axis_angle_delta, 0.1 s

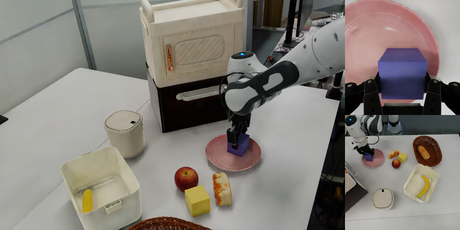R 532 -187 44, 0 0 -100, -4 -100 0, 60. Camera 156 702 832, 49 -66 -56, -83 -55 -8

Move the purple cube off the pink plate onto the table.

position: 0.1 -0.2 0.8; rotation: -0.15 0.77 0.62 0.1; gripper: 2.0
